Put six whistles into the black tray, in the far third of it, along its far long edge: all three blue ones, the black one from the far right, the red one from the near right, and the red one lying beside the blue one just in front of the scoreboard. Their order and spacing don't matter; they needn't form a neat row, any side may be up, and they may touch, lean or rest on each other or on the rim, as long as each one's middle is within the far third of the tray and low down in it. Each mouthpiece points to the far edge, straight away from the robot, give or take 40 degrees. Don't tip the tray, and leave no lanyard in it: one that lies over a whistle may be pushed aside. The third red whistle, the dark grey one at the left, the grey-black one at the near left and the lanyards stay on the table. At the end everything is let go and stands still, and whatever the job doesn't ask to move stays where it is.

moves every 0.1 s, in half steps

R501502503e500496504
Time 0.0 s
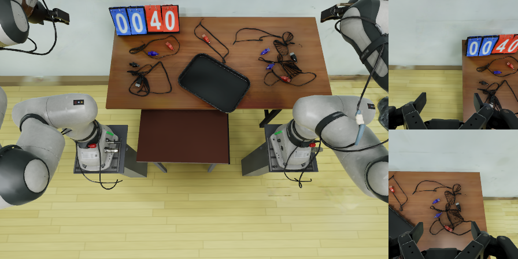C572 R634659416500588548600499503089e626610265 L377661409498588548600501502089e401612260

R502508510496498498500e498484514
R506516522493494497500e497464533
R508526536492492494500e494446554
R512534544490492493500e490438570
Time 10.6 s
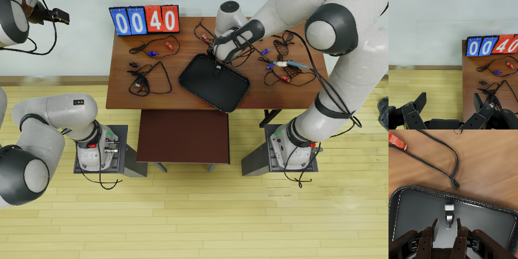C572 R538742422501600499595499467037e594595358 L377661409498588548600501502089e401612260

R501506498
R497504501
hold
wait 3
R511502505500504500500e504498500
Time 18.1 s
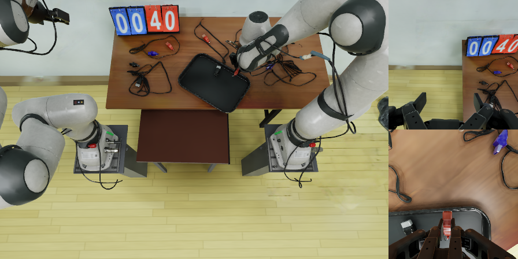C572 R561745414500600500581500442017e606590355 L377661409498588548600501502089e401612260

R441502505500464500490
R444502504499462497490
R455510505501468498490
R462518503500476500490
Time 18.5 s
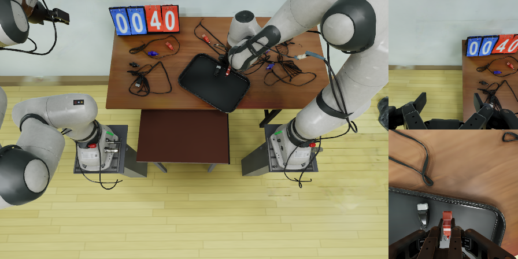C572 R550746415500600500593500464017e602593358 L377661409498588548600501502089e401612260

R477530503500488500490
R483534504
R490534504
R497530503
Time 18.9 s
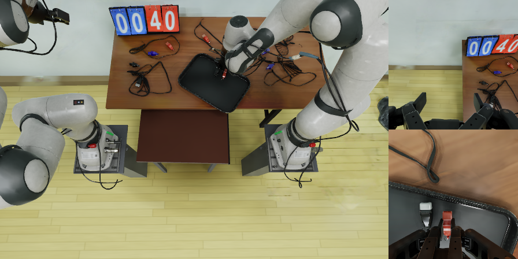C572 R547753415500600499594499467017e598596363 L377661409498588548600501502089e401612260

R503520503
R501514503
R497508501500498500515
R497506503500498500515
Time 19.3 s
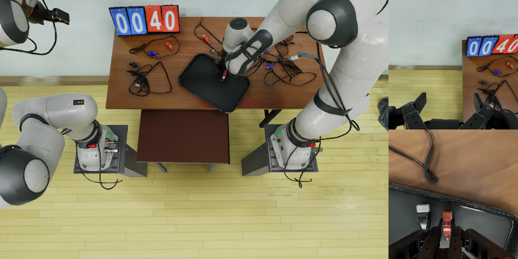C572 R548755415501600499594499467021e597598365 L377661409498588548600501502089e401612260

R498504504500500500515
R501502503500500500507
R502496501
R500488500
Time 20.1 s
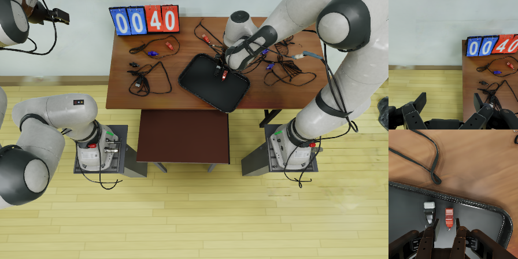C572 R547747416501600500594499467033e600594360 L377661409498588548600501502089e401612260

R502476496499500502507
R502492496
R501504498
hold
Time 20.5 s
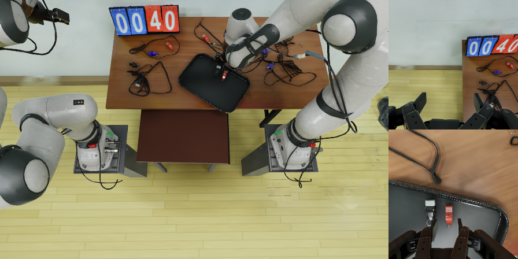C572 R548744415500600500594500467041e603592358 L377661409498588548600501502089e401612260

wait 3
R526500531500512500500e506504511
R599502603498540499500e525508533
R699502676498568499500e547516557
R768504692498580499500e565522567
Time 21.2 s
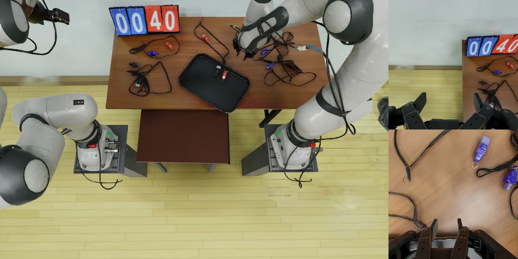C572 R577744440500600500576500434041e609594364 L377661409498588548600501502089e401612260

R761502644500574500500e565520552
R671500573500548500500e540512528
R558498522500516500500e512504507
R490498498
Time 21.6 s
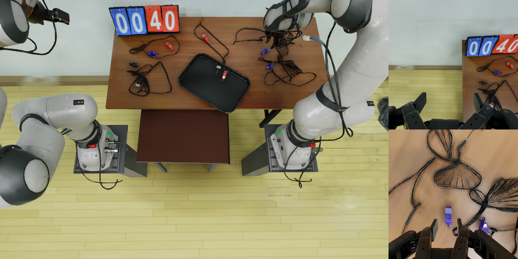C572 R607744455500600500554500416041e617597371 L377661409498588548600501502089e401612260

R484498496
R505498498
R505498498
R496498498
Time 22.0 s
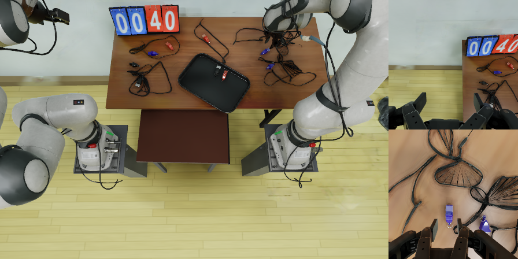C572 R607744455500600500554500416041e617597371 L377661409498588548600501502089e401612260

R494498498
hold
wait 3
R502512501500502500500
R504522502
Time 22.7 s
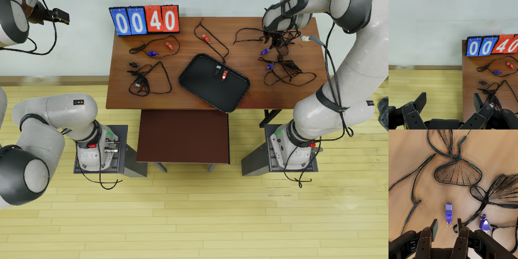C572 R607745454500600499553500415041e617597371 L377661409498588548600501502089e401612260

R503538503500504500500
R502544505500506500500
R502544505
R500538504
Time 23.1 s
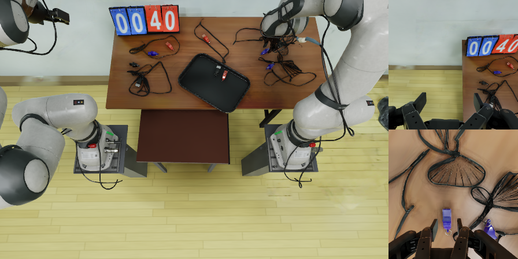C572 R607753454500600499551499414041e616601376 L377661409498588548600501502089e401612260

R498530504
R498522506
R498514506502500501460
R498510504502500501460
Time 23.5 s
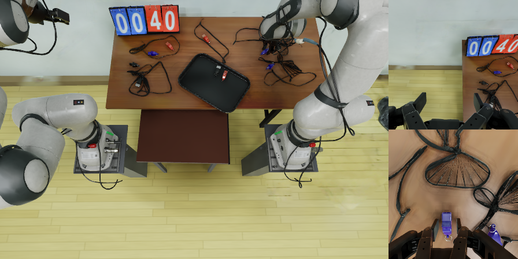C572 R607757455500600499551499414033e616603379 L377661409498588548600501502089e401612260

R497506501502500501463
R497504501500498500472
R497504501500498500482
R499504502500500500483
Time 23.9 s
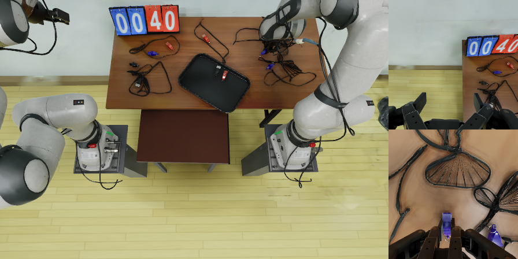C572 R607757455500600500551500414017e616603379 L377661409498588548600501502089e401612260

R499496502500500500483
R499490502500500500483
R499472502
R500458500
R499448497
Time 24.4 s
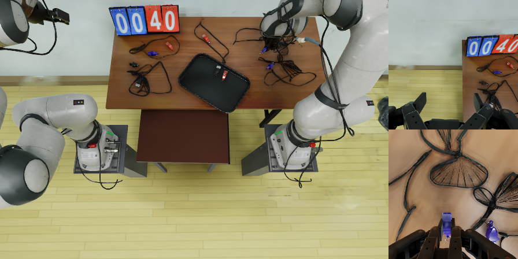C572 R607751455500600500551500414017e616601376 L377661409498588548600501502089e401612260

R500446496
R502468496
R502490496
R503506499
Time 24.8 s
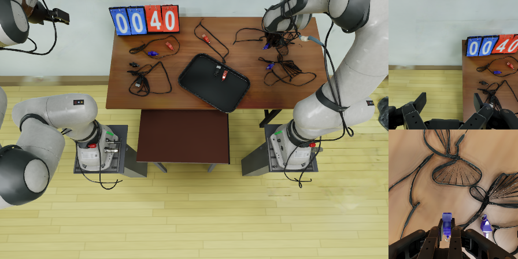C572 R607746455500600499551500414017e617597372 L377661409498588548600501502089e401612260

hold
hold
hold
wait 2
R489500489500494500490
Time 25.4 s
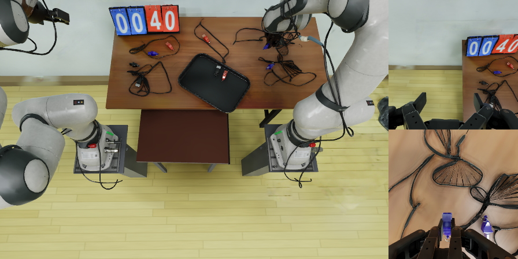C572 R607746455500600500551500414017e616598372 L377661409498588548600501502089e401612260

R479500478500490500490
R463498465500484500490
R456498460502482501490
R453500456502482501490
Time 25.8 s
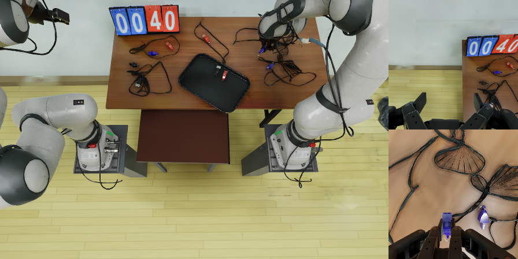C572 R599746448500600499561499421017e615595368 L377661409498588548600501502089e401612260

R453500456502482501490
R454500459500482500490
R454500459500482500490
R455500457500482500490
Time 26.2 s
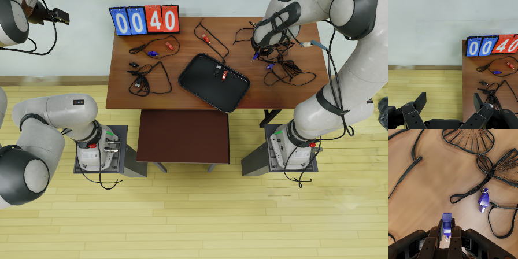C572 R590746438501600499571499430017e613593364 L377661409498588548600501502089e401612260

R455500457501482503490
R455498457501482503490
R454500459500482500490
R453500458500482500490
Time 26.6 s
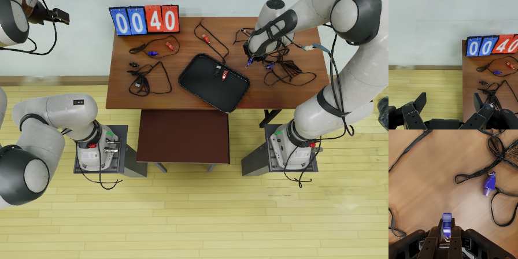C572 R581746430500600499579499439017e611592361 L377661409498588548600501502089e401612260

R453500458502484501490
R455500457502484501490
R455500457500482500490
R453498458500482500490
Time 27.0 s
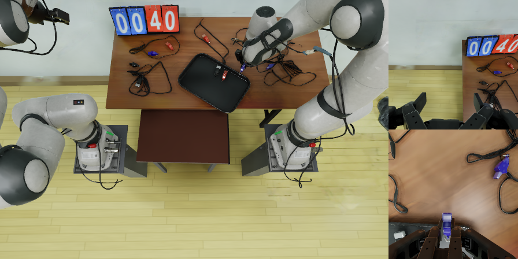C572 R570746420501600500588499452017e608591357 L377661409498588548600501502089e401612260

R454498459500482500490
R459502459500482500490
R459504463501482503490
R469512471501486503490
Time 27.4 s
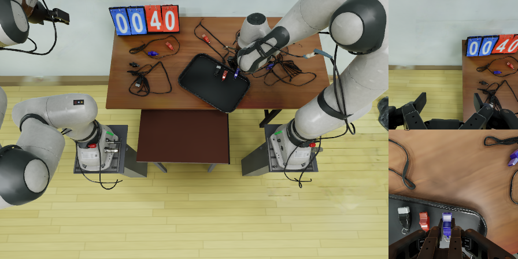C572 R562746412500600500593500464017e606590355 L377661409498588548600501502089e401612260

R473518476500490500490
R480528485
R483536493
R494534499
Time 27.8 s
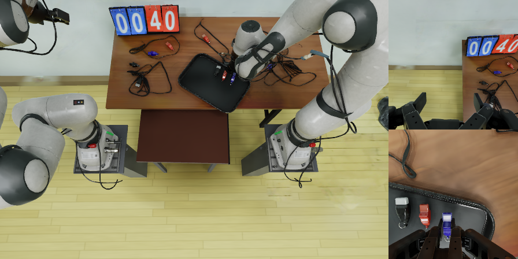C572 R558752408501600499594499467017e603592358 L377661409498588548600501502089e401612260

R497530503
R497520503
R497514503
R498508504501500503514
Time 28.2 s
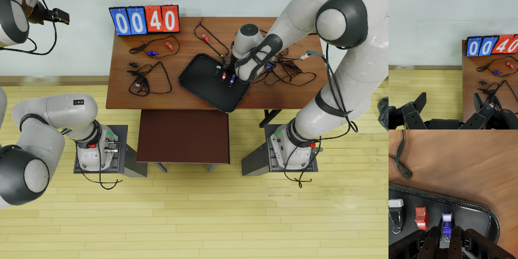C572 R558756408501600499594499467017e601595362 L377661409498588548600501502089e401612260

R498506504501500503514
R499504502500498500514
R500504500500498500507
R497494501
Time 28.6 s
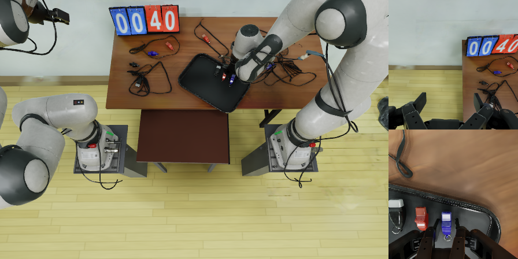C572 R558756409500600500595499467031e601595362 L377661409498588548600501502089e401612260

R499486502
R499468502
R501454498
R500446496498500499513
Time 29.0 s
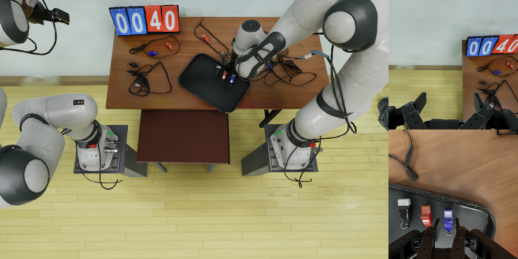C572 R558749409500600500594500467032e604592357 L377661409498588548600501502089e401612260

R500446496498500499513
R499470497499500502510
R501492498
R502508496
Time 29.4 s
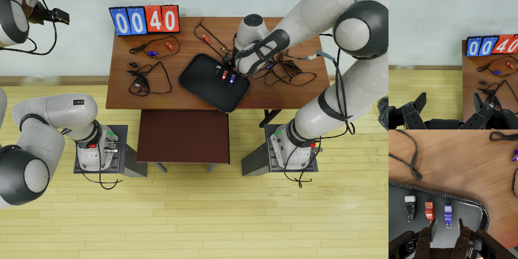C572 R558744409500600500594500467044e606589351 L377661409498588548600501502089e401612260

hold
hold
hold
hold
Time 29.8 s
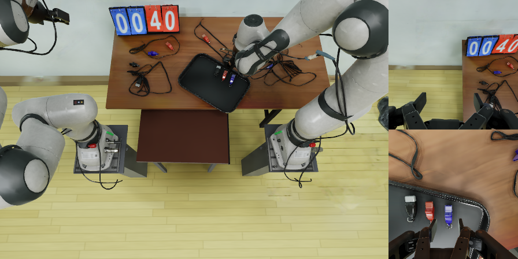C572 R558744409500600500594500467044e607589352 L377661409498588548600501502089e401612260

hold
R558500542500522500500e514500508
R701500616500568500500e549500523
R681500601501552498500e545500521
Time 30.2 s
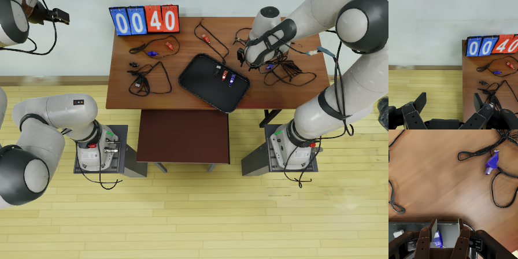C572 R582744422500600500582500442044e611589354 L377661409498588548600501502089e401612260

R731500581501558498500e556500517
R672498536500566500500e539500506
R647498528500536500500e533498503
R532500503
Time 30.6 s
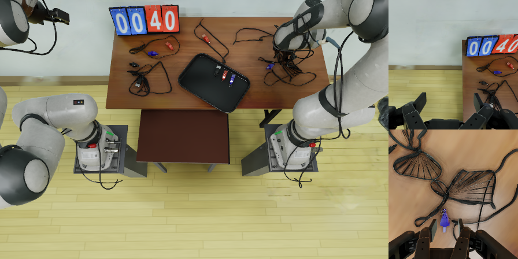C572 R615744431500600500559500419044e621589356 L377661409498588548600501502089e401612260

R452500495
R493500497
R519498502
hold
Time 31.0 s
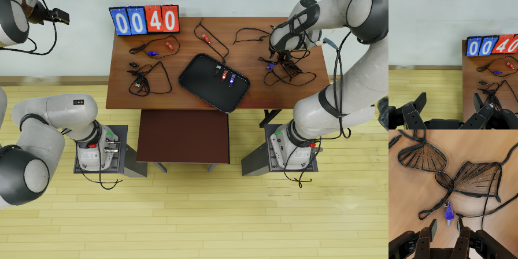C572 R612744430500600500559500419044e619589356 L377661409498588548600501502089e401612260

R494498498
hold
R504500500
hold
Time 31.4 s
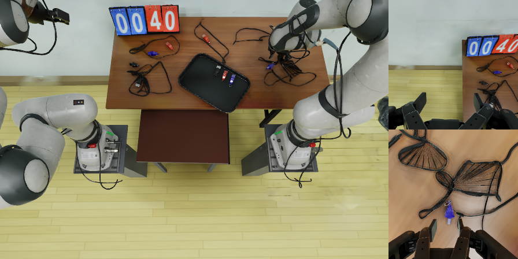C572 R611744430500600500559500419044e619589356 L377661409498588548600501502089e401612260

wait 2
R500510500
R500520500
R498536499
R497542501
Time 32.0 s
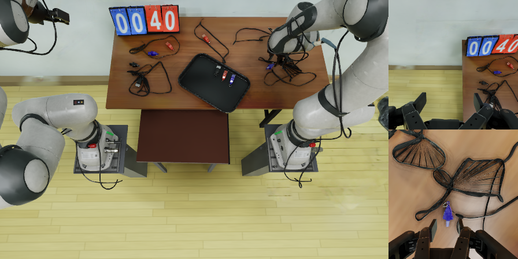C572 R611747430500600499559499419044e619590359 L377661409498588548600501502089e401612260

R497542501
R498538504
R498530504
R498522506
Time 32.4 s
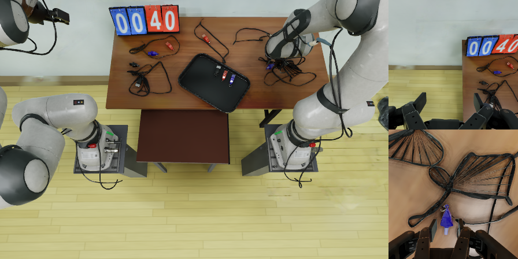C572 R611756429500600499559499420044e618594367 L377661409498588548600501502089e401612260

R498514504500498500460
R498510504500498500460
R499506502502500501460
R498502504502500501469
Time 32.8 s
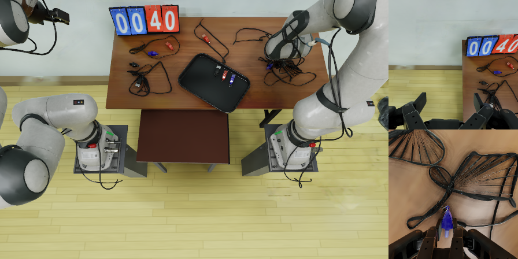C572 R611757430500600500560500420024e618595368 L377661409498588548600501502089e401612260

R499502502500500500476
R500502500500500500476
R500494500500500500476
R500488500
R500470500
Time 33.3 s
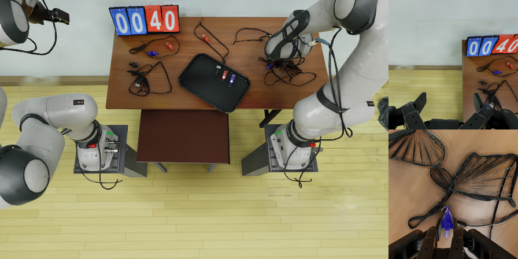C572 R611756430500600500560500420024e618594367 L377661409498588548600501502089e401612260

R499458497
R499450497
R499450497
R501470498
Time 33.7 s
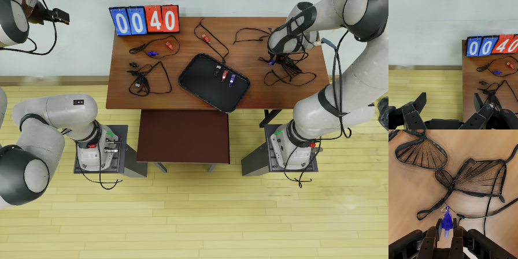C572 R611746430500600500560500420024e619590359 L377661409498588548600501502089e401612260

R501490498
R501504498
hold
hold
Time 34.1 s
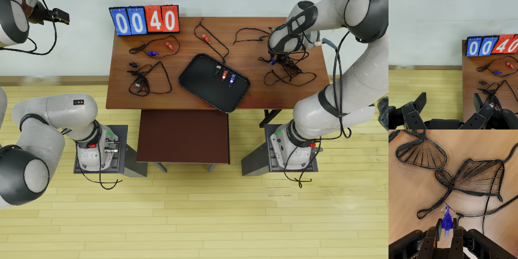C572 R611746430500600500560500420024e619590358 L377661409498588548600501502089e401612260

hold
R496500498500488500490
R493500495500478500490
R489500491500470500490
R485500489500464500490
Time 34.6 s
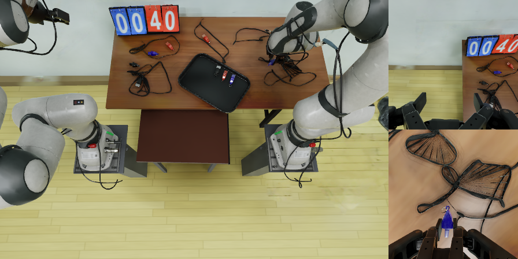C572 R609746429501600500574499432024e619590358 L377661409498588548600501502089e401612260

R483498488499462502490
R485498489499462502490
R486498487500462500490
R484498487500462500490
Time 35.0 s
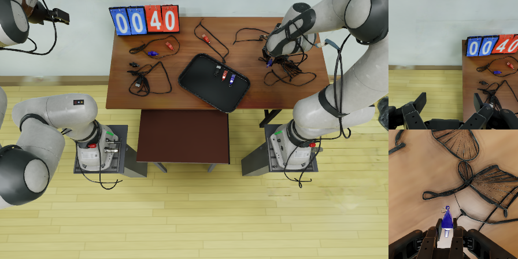C572 R606746427500600499588499453024e618589357 L377661409498588548600501502089e401612260

R483498488500462500490
R485498489499462502490
R487500490500462500490
R486500487500464500490
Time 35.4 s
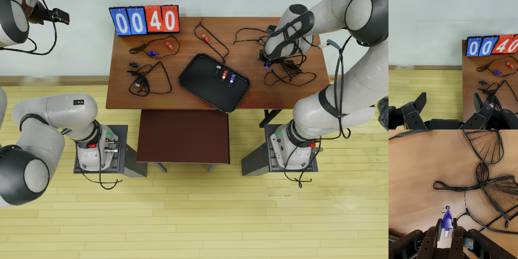C572 R602746425501600499599499484024e618589356 L377661409498588548600501502089e401612260

R483498488502462501490
R483498488501462503490
R486498487499462502490
R486500487500462500490
